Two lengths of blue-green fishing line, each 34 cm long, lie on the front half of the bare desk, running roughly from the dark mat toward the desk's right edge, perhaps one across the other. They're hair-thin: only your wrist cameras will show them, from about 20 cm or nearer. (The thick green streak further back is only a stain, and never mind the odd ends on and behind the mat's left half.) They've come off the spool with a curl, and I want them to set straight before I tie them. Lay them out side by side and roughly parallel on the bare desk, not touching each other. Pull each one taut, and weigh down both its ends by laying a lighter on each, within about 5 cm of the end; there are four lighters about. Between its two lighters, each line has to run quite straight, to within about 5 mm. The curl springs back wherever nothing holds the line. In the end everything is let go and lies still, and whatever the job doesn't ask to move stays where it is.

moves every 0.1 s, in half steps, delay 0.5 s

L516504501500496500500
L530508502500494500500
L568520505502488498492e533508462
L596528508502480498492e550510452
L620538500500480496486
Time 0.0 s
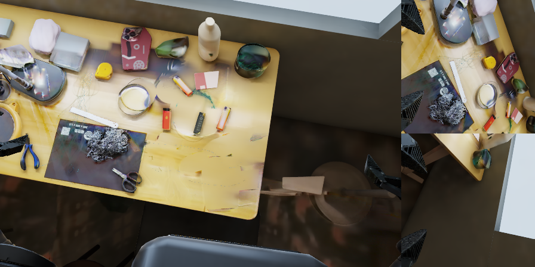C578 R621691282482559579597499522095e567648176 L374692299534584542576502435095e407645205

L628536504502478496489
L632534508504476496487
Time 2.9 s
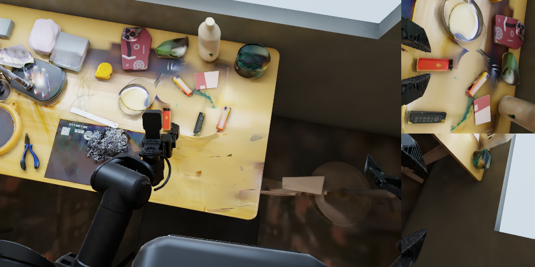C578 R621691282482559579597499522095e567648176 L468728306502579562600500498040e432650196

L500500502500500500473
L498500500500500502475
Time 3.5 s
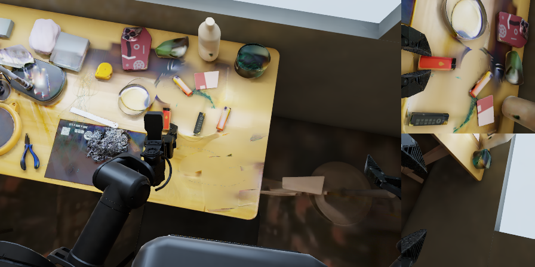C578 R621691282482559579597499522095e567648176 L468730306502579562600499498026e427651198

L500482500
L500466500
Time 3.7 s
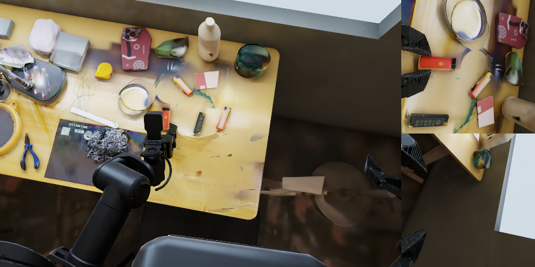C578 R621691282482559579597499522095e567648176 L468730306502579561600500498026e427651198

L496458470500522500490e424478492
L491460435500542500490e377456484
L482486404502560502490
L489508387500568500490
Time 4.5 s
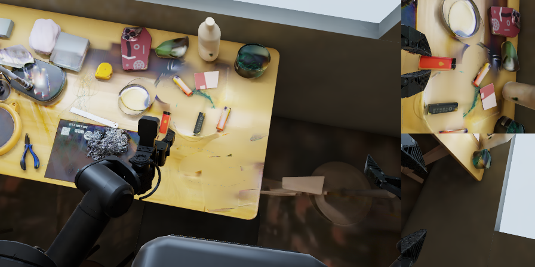C578 R621691282482559579597499522095e567648176 L469721296519578560596498471026e407642196

Le505502492
Le505502492
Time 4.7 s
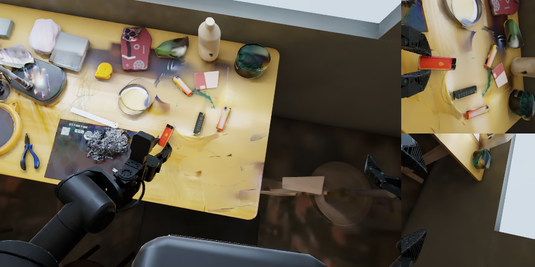C578 R621691282482559579597499522095e567648176 L467723286530579554588499452026e396635196

hold
hold
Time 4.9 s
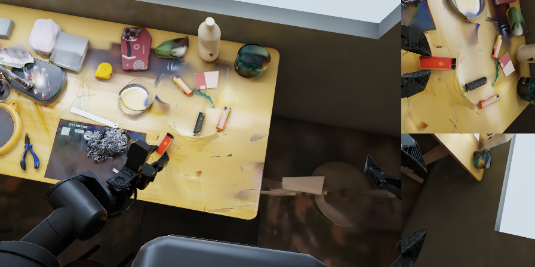C578 R621691282482559579597499522095e567648176 L467724283533579552585500447026e392632197

hold
hold
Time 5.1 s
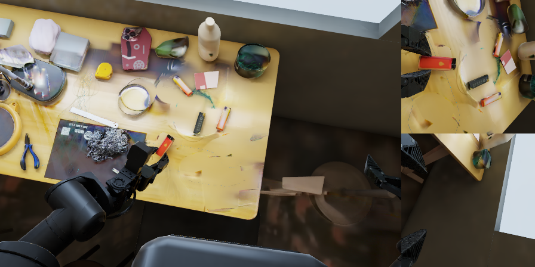C578 R621691282482559579597499522095e567648176 L467724282533579552584500446026e392632196

hold
hold
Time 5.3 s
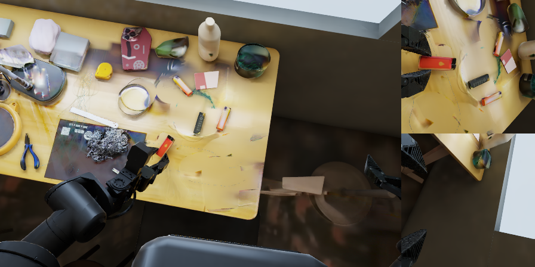C578 R621691282482559579597499522095e567648176 L467724282533579552584500446026e392632196

hold
L492506505
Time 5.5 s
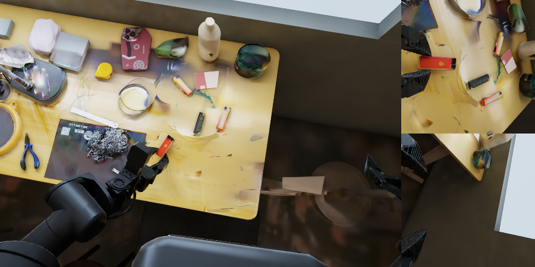C578 R621691282482559579597499522095e567648176 L467724282533579552584500446026e392632196

L483512511
L472520518
L468524520
L477522514
L489520507
L500510502500500500514
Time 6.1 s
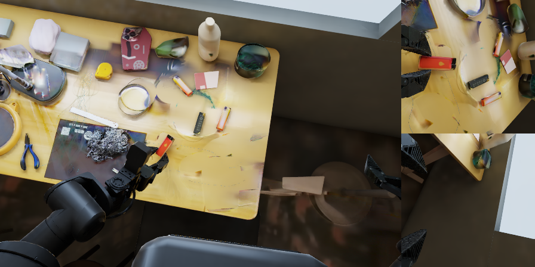C578 R621691282482559579597499522095e567648176 L465725283534579552584499446026e392632196

L502504498498500500512
L502502498498500500510
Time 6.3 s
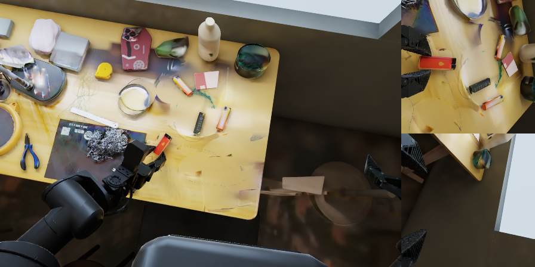C578 R621691282482559579597499522095e567648176 L463727285534579552584499446026e392632197

hold
hold
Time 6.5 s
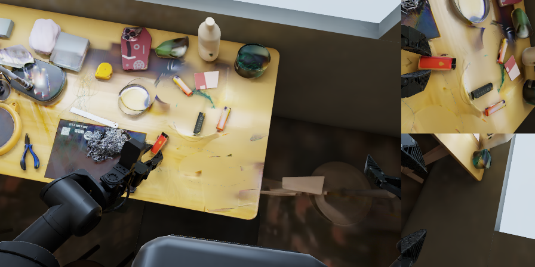C578 R621691282482559579597499522095e567648176 L461729286533579552584500446026e392632198

hold
hold
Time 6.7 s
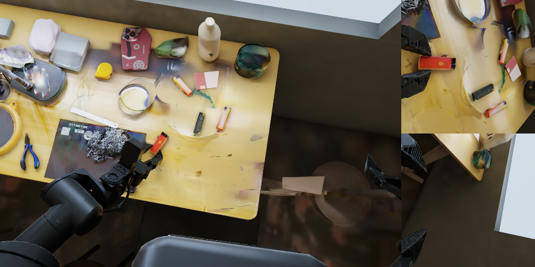C578 R621691282482559579597499522095e567648176 L461729286533579552584500446033e392633198

L500498498
L500494498
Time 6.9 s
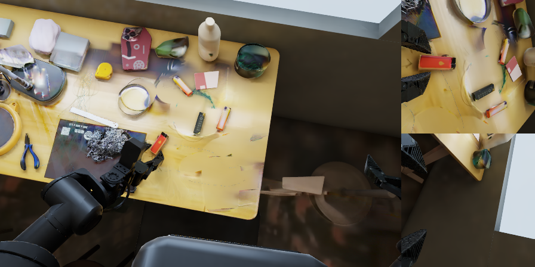C578 R621691282482559579597499522095e567648176 L461729286533579552584500446037e392633198

L500480500
L496468502
L508458529502482500500
L518454552502466500500
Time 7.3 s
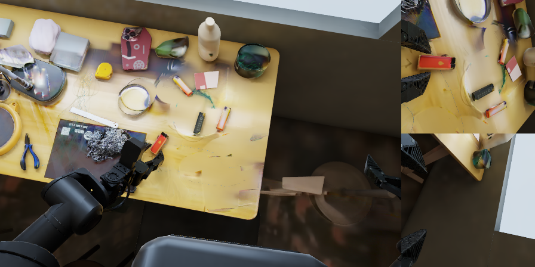C578 R621691282482559579597499522095e567648176 L461729286533579551584500446037e392633198

L543468586502446498500
L549486610504432498500e682600510
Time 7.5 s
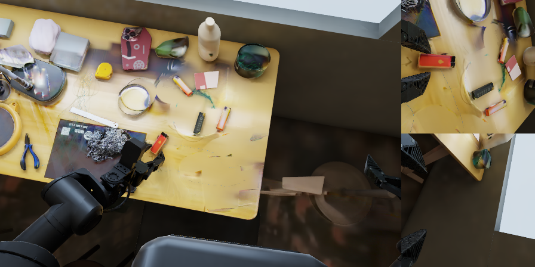C578 R621691282482559579597499522095e567648176 L462728285533579551584499446037e391632198

L565494616502428494505e702586534
L563498613500428496505
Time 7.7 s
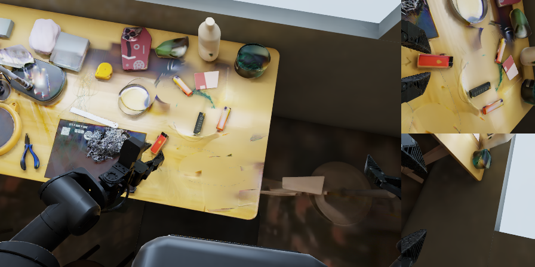C578 R621691282482559579597499522095e567648176 L461725287529580552587500451037e394634197

L563498615502428496506
L563498613502428496500
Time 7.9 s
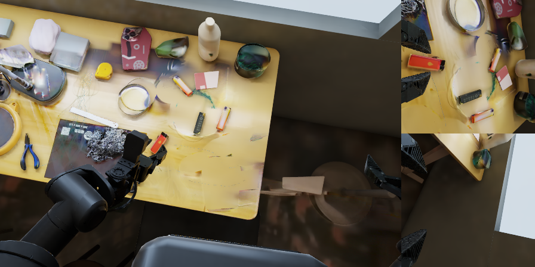C578 R621691282482559579597499522095e567648176 L464721294518580557595502468037e405641196

L556502607500436500500e548496682
L556498607502442502500e550468699
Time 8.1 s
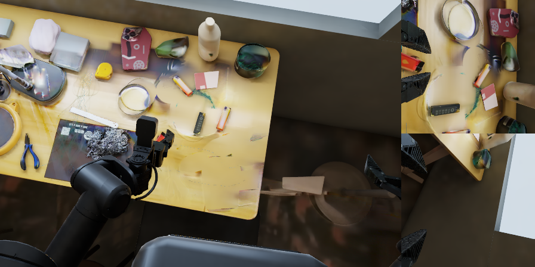C578 R621691282482559579597499522095e567648176 L469721305502579561600501495038e424649199

L534492583504460504500
L519486562504476506500
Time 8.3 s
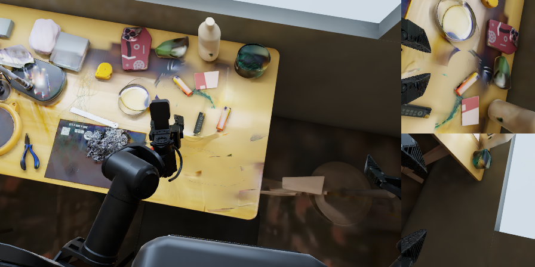C578 R621691282482559579597499522095e567648176 L475721317486579560597500523041e439653209

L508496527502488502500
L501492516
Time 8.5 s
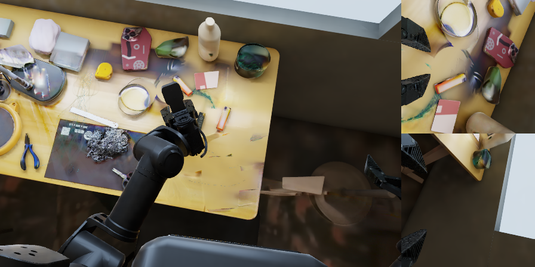C578 R621691282482559579597499522095e567648176 L480723326473580553588499547043e446653225

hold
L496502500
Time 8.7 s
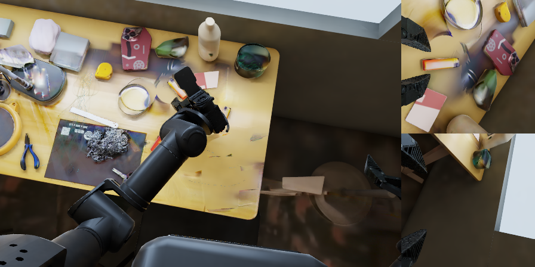C578 R621691282482559579597499522095e567648176 L484722335463580548579499561043e451650240

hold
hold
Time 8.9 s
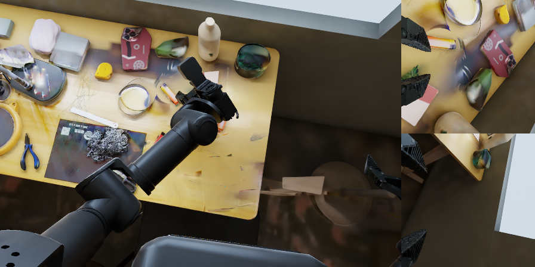C578 R621691282482559579597499522095e567648176 L485722338461579547576499565043e453647247

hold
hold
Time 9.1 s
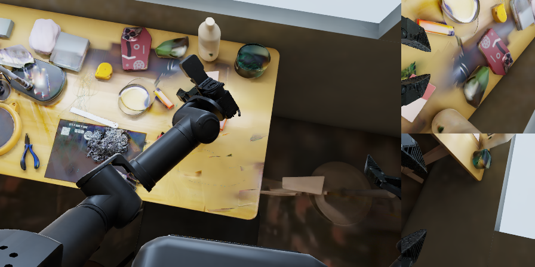C578 R621691282482559579597499522095e567648176 L486722338461579547576499565043e453647248

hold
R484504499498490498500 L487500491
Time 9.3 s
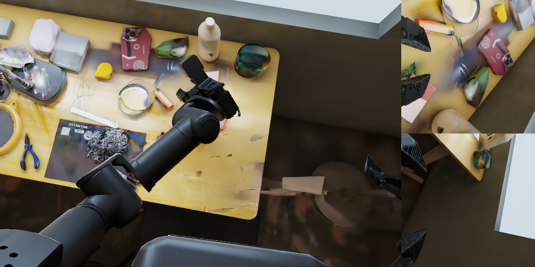C578 R621691282482559579597499522095e567648176 L485722338460579547576499565043e453647248

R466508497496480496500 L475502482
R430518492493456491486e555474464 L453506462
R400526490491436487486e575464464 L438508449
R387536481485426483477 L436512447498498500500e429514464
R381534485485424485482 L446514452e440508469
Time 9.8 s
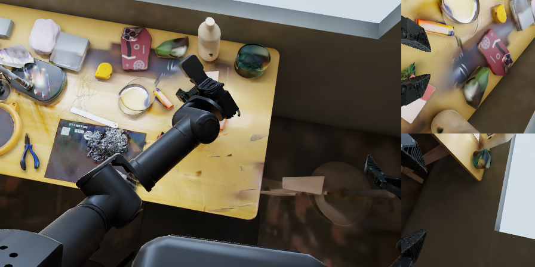C578 R620691282481559579597499525095e567648175 L484721338460579547576499565043e452647247

R381532489487422483478 L470518474
R382528493489422483485 L487530485
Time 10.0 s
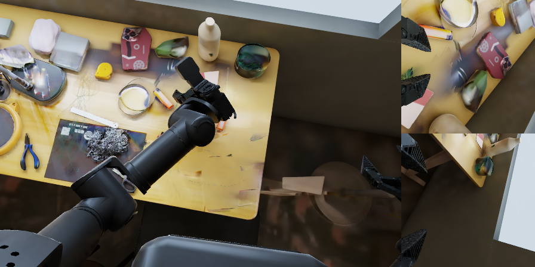C578 R613692282471560575592497538094e572646173 L480721335460579547576499565043e447649244

R380526492489422483479 L498530494498500500495
R382526495489422483485 L500528494498498500495
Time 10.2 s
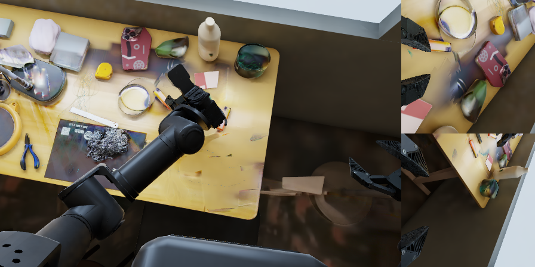C578 R601695281457565562579494562080e579643171 L473723329460579546575499566043e440651241

R386530495491422485479 L504516498
R388532499491422485485 L502510500
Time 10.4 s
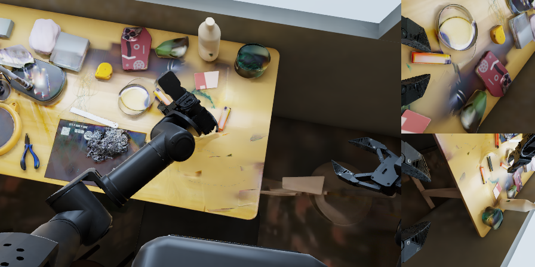C578 R588699279445571545558493581068e585641174 L469724327460579547575499566043e436651238

R386542499497432486482e504500601 L502504502500500500461
R381548503505440488488e489504585 L502500500500500500461
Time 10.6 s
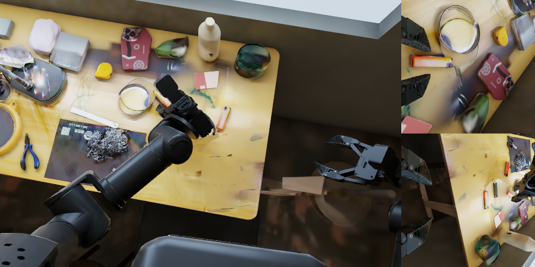C578 R576702277439576525532495595057e590640180 L468728326460579546575500566042e436651238

R394560490505444486485 L504498500502500500471e491496511
R394560492505448488490 L504498500500500500479e491496513
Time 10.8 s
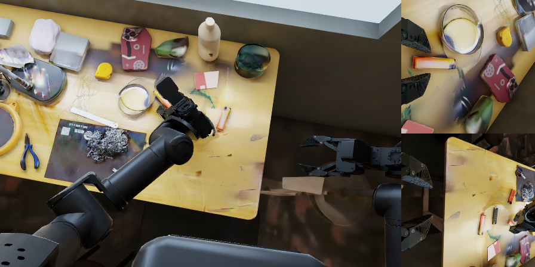C578 R563706275439579504504498600046e592641189 L469730326459579546575500567039e437652238

R420542496504464494491 L500484502500502502479
R446524502502476498495 L500468500500500500479
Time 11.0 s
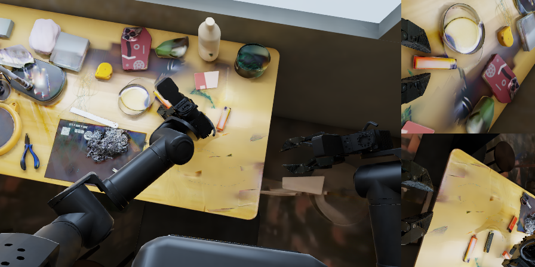C578 R551710275444582488479500598035e592641198 L468730326459579546575500567029e438652238

R478510502502490498500e498494526 L507454491
R490500503e511492513 L515448483
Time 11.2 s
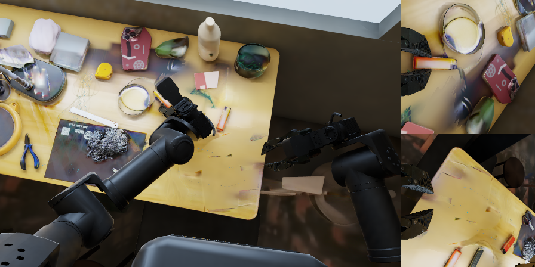C578 R541717273453585479459500591027e589642206 L469730326459579546574499567022e437651239

R506500500 L504474450500528498490
L486500421500556498490
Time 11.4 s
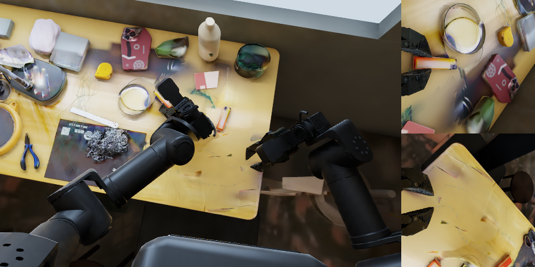C578 R532722272458587473446500584021e585643212 L469729326459579546575500566022e436651239

L473518382496568504490
L489512367498572502490e360454421
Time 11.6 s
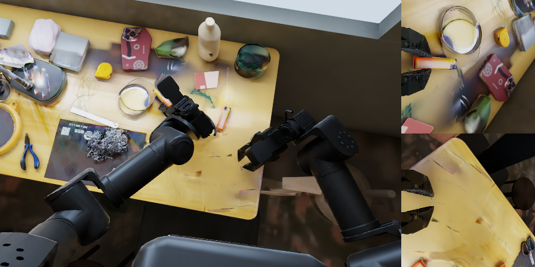C578 R528723272459587472443500582019e584643214 L469724325459579546574500567022e435651239

L491512359496572500490e371438426
Re511492509 L485516354494570502490
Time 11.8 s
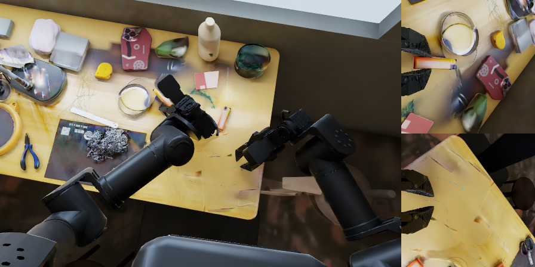C578 R529723272460587472442500582019e585643215 L471719323464578550579498561022e428650236

Re513490511 L483512360498570502490
R506500502 L487512357496572502490
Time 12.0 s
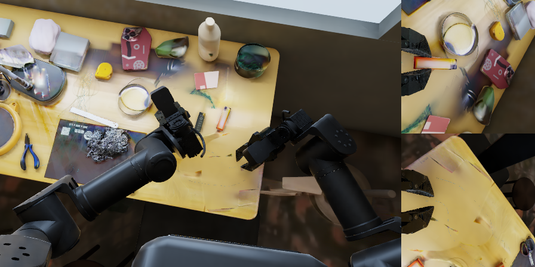C578 R529723272460587472442500582019e585643215 L468721313476578558592499540022e414648230

L485512362494566504490
L484510374496562504490
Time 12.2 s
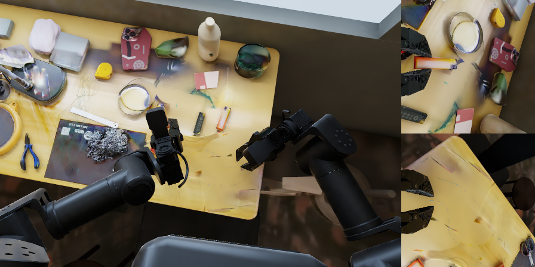C578 R529723272460587472442500582019e585643215 L468721299493578562599499513022e400641224

L487510407496544502490e466450495
L487508437496524502490e481470492
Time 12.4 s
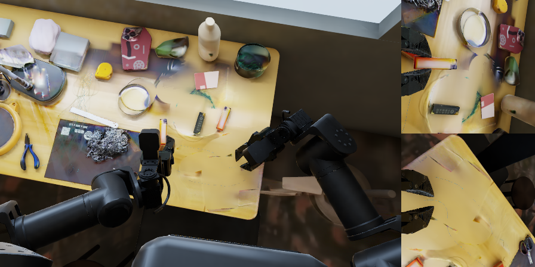C578 R529723272460587472442500582019e586642215 L467722287509577563599499487022e389633221

L494502471498510500490
L497502488
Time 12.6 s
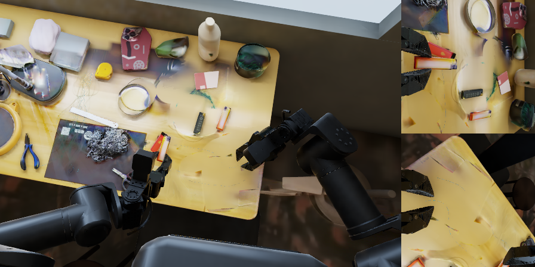C578 R529723272460587472442500582019e587642216 L467722274524578558593500462022e381624221

L498500494
L498500494
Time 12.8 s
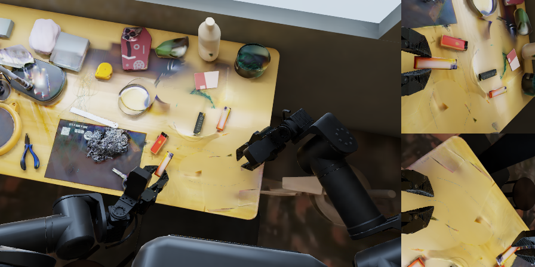C578 R529723272460587472442499582019e587642216 L466724264534578552584500446022e377619221

L498502494
L498502494
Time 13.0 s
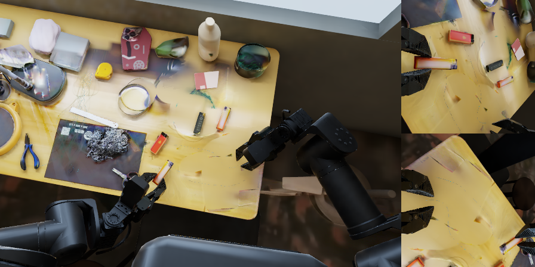C578 R529723272460587472442499582019e587642216 L465724261536579550581501442022e376617220

hold
hold
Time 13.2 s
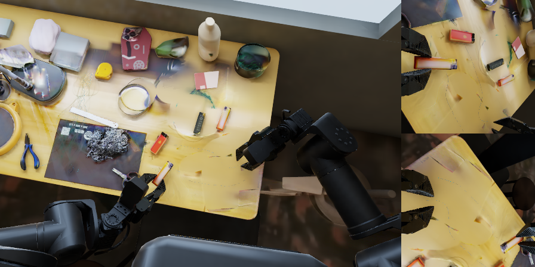C578 R529723272460587472442499582019e587642216 L465724261536579551581501442022e376617220

hold
hold
R498504500500500500495 L491506507
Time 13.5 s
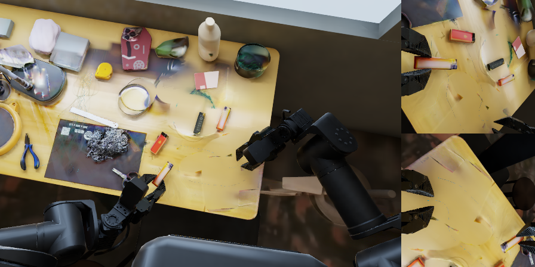C578 R529723272460587472442500582019e587642216 L465724260536579550581500442022e376617220

R498508500500500500495 L485512513
R498508498 L476518520
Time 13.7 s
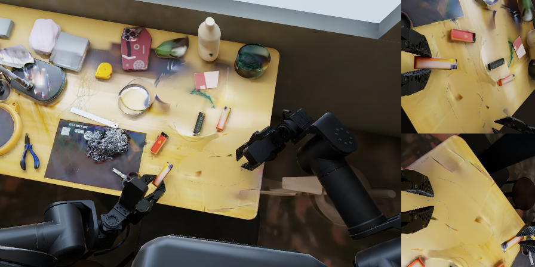C578 R529723272460587472442499582019e587642216 L465724260536579550581500442022e376616221

R498508500 L474522524
R498510500500498500495 L482520519
R496510500500498500495 L493516509
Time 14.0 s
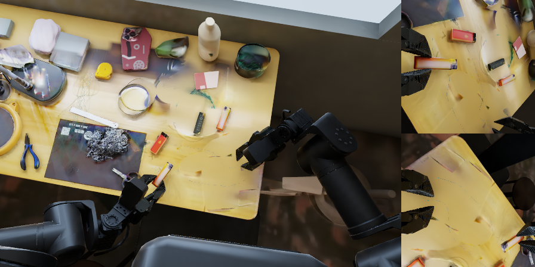C578 R529724272460587472443500582018e587642216 L465724261536579550581500442022e376616221

R496510502 L502508504500500498514
R496512502 L502502504500500500512
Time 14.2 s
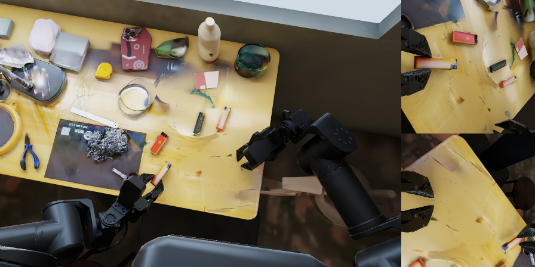C578 R529724272460587472443500582015e587642216 L463726262536579550581499442022e376616221

R496510502 L502496504500500500510
R496508500 L504492502
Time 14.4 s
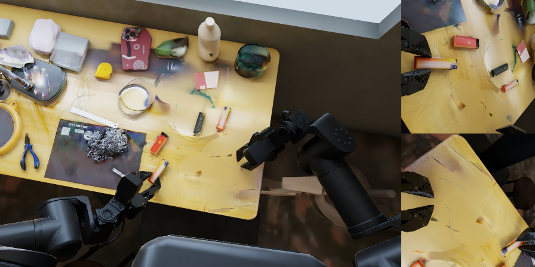C578 R530726272460587472442500582013e586642216 L460729264536579550581500442022e376617221

R498506500 L502476502
R498506500 L502462502
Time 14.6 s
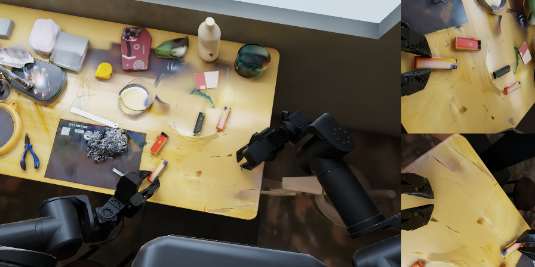C578 R529727272460587472442500582011e586642217 L460730264536579550581499442023e376617221

R496506502 L528458528500494500500
R496504500 L552458554500486500500
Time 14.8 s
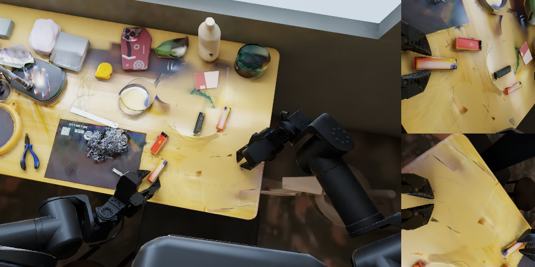C578 R529728272460587472442500582011e586642217 L460729264536579549581500442032e376617221

R496504500 L583468589504480496506
R498504500 L594486602504478496506
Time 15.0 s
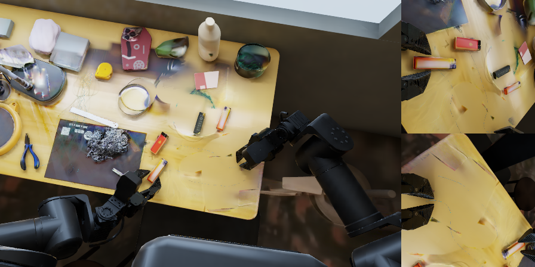C578 R530729272460587472442500582011e585642218 L460727264536579550581500442032e375615222

R498504500 L598494608502478496508e590606499
R496502502 L596496610504478498506e606602504
